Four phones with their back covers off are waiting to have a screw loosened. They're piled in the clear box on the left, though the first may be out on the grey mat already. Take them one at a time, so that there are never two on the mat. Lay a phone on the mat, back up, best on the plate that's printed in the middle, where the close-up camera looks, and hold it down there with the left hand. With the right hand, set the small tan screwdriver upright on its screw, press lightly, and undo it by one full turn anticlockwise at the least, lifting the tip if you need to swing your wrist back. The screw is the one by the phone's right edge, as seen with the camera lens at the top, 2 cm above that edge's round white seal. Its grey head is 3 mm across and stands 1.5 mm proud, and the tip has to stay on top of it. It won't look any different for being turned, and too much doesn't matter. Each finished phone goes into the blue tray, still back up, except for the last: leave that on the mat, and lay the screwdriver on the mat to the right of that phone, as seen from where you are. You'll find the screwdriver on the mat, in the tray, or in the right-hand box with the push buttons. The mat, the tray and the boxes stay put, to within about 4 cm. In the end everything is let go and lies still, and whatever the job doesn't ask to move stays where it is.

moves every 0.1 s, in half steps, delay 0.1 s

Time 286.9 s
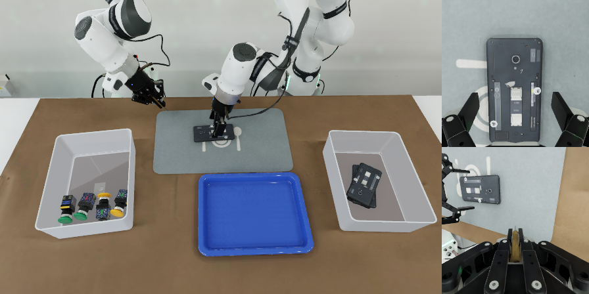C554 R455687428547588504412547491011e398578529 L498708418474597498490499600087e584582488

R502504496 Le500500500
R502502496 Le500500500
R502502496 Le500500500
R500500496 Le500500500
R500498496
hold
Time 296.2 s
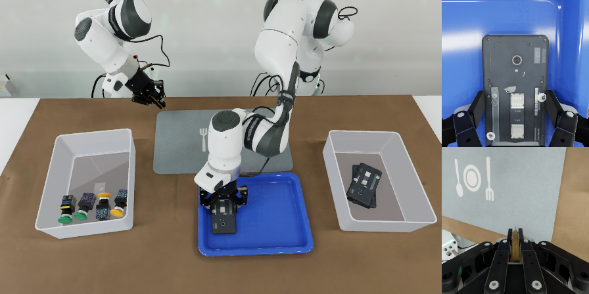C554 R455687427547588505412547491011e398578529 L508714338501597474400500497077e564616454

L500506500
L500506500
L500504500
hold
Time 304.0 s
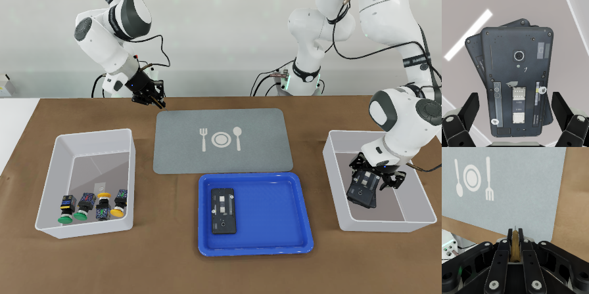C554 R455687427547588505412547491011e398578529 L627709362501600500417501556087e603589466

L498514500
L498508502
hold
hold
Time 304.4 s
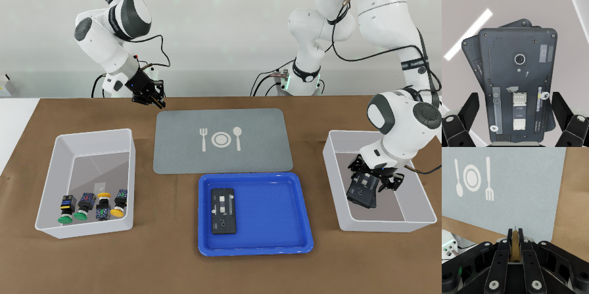C554 R455687427547588505412547491011e398578529 L627711362501600501417501556087e603590465

hold
hold
L498498502500500502460
L498498502500500502460
L500498502500500502460
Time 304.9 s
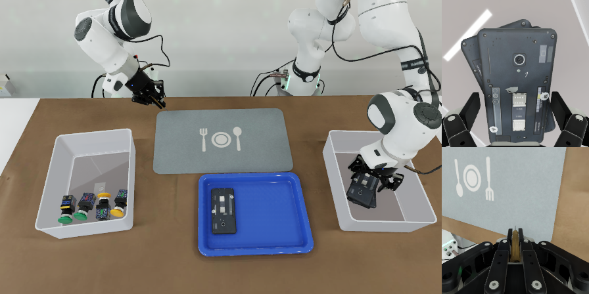C554 R455687427547588505412547491011e398578529 L626711362500600500417500556075e603590465

L500498502500500500460
L500498502500500500460
L500498502500500500460
hold
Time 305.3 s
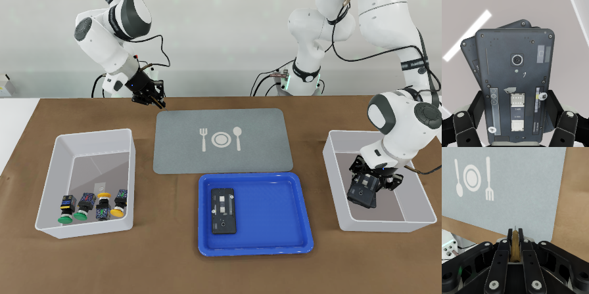C554 R455687427547588505412547491011e398578529 L626711362500600500417500555075e603590466

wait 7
L500470502
L500444502
L500390502
L502346502
L500314504
L500302506502502494490
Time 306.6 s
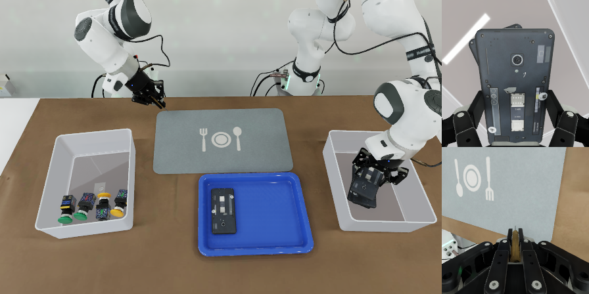C554 R455687427547588505412547491011e398578529 L625695362497600499418498557075e604586473

L456340525503508492490
L415382540503516492490
L371440557503522492490
L349480567505526490490
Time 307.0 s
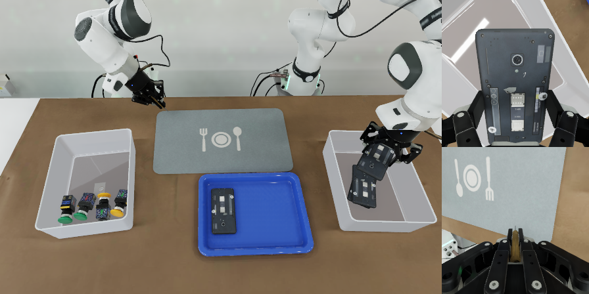C554 R455687427547588505412547491011e398578529 L615673366496600499423498563075e605580484

L342502578503528490490
L345508583503528492490
L352506581501528492490
L356504578497528492490
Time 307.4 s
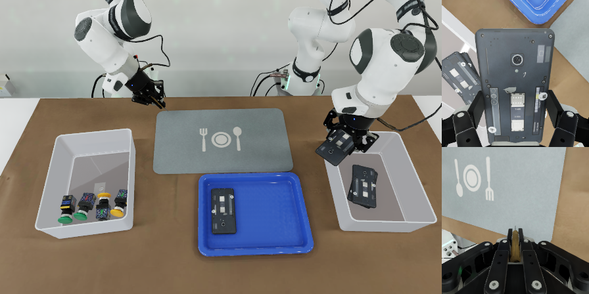C554 R455687427547588505412547491011e398578529 L588674378497600502435496575075e603578492

L358508574497528492490
L356514572494528494490
L356526570494528494490
L357534566494528494490
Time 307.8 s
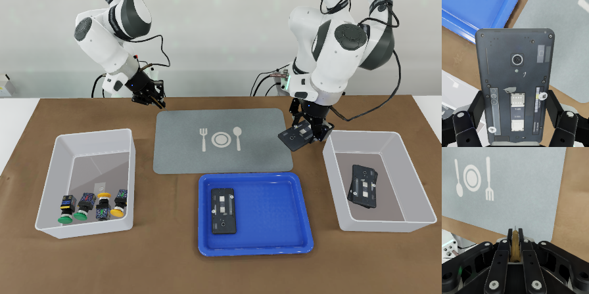C554 R455687427547588505412547491011e398578529 L563676389497600502448497586075e601577498

L359546564496528494490
L361554562496528494490
L359560558496526494490
L358568552496526496490
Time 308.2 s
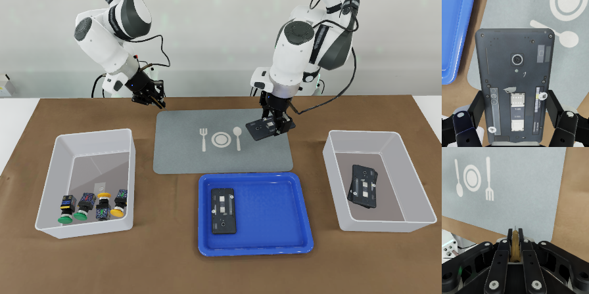C554 R455687427547588505412547491011e398578529 L541683402498600502464498593075e598577499

L354572547496526496490
L350576545498526496490
L348576545498526496490
L344574545498526496490
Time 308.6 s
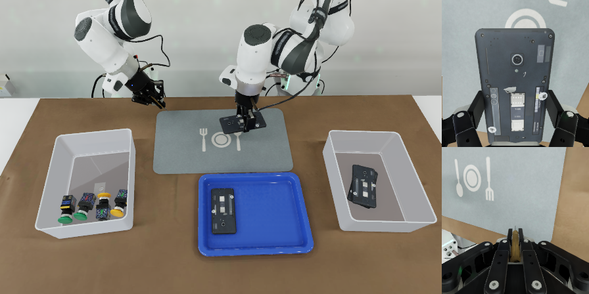C554 R455687427547588505412547491011e398578529 L520694413498600501479498598075e591578495

L366580528498520496490
L387586514496516496490
L428578493496508496490
L459568479496502496490
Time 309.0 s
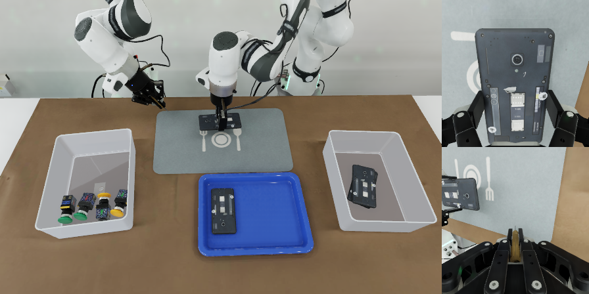C554 R455687427547588505412547491011e398578529 L503705421498600502491498600075e583581489

L480542472496498494490
L486520471496496496490
L488504471494496496490
L488498471494496496490
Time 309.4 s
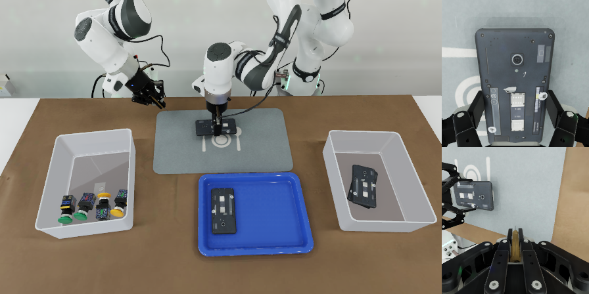C554 R455687427547588505412547491011e398578529 L501711421498600503491497600075e580584486

L490500473494496496490
L490500475496496496490
L492502479
L493506487
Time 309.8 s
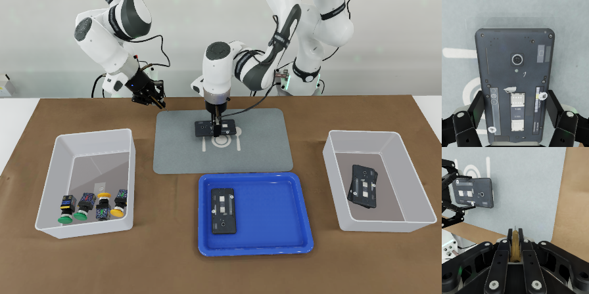C554 R455687427547588505412547491011e398578529 L501710418499600500490500600075e579584485

L496506496
L498504502
hold
L502496504
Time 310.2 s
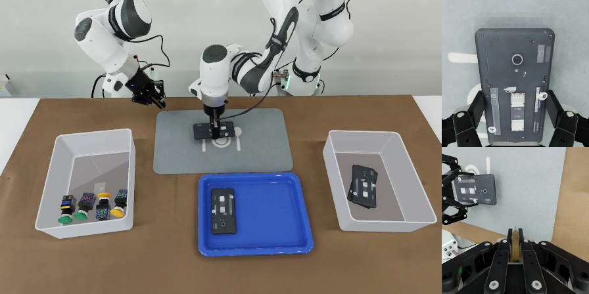C554 R455687427547588505412547491011e398578529 L500711417500600501490499599075e578585484

L504496502
L504496502
L504496502
L504496502
L504496502
L504496502
L504496502
L504506502
L504514502
L504522502
L504528502
L502530502
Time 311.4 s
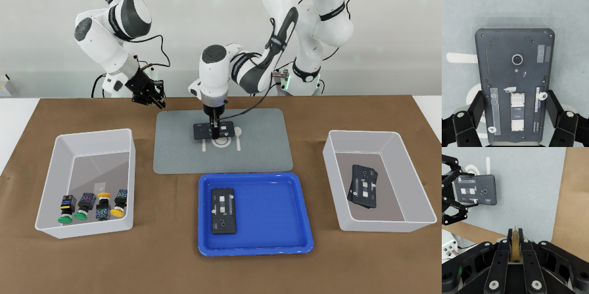C554 R455687427547588505412547491011e398578529 L500712418501600501490499599075e578585484

L498530500
L496526498
L496522496
L496520496498500502514
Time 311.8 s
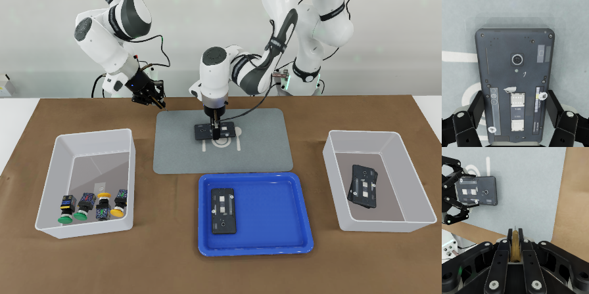C554 R455687427547588505412547491011e398578529 L501713418501600502490499599075e577585483

L494518496498500502513
L496516498498500502513
L498512498498500502507
L500508500
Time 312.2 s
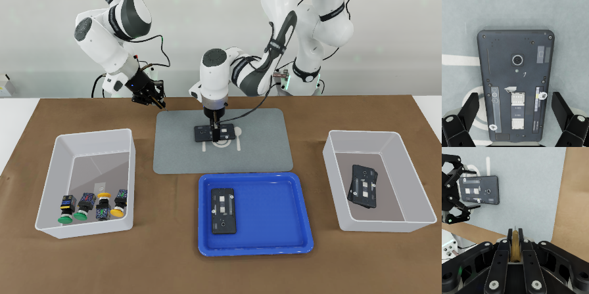C554 R455687427547588505412547491011e398578529 L500715418500600501490500599087e577586483

hold
hold
hold
hold
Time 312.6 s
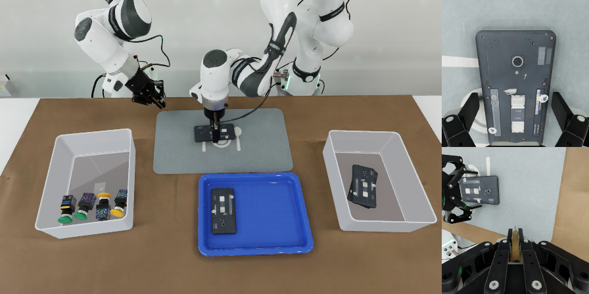C554 R455687427547588505412547491011e398578529 L500716418500600500490500599087e577586483

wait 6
L500478500
L500458500
L506440502501500514500
L516428505504500526500
L527440510507500545500
L541456513508502557500
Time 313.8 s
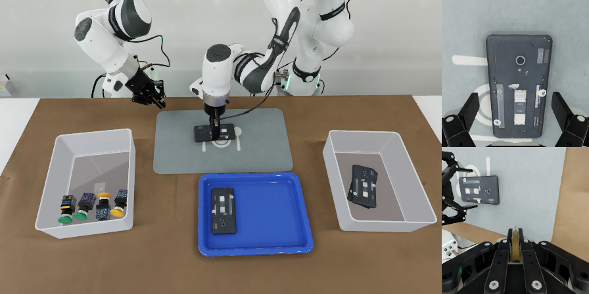C554 R455687427547588505412547491011e398578529 L499708417490600500489498599087e581583486

L549474514506502561460
L553482516504502560460
L545484517502502560460
L539482517501502562460
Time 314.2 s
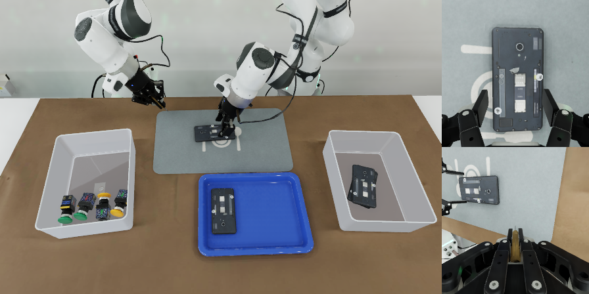C554 R455687427547588505412547491011e398578529 L506706417459591504491491599052e588580491

L525492514500502550460
L515502511499502538460
L501504508500502524473
L491504507501502516488
